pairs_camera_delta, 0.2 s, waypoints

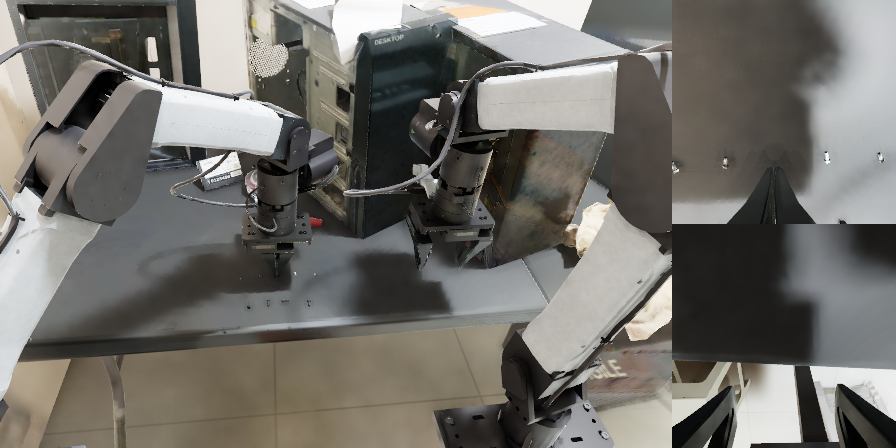R 153 52 699, -6 79 61, 99 -4 16, 60. L -96 72 761, -9 80 60, 99 -1 16, 2. Camera 553, 7 -79 -62

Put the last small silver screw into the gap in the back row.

R: position x=-1 y=-3 z=+1 rotation rx=+0.6 ry=-0.1 rz=+0.2 grip=+1 | L: position x=+1 y=-5 z=-2 rotation rx=+0.7 ry=+0.3 rz=-0.3 grip=-2
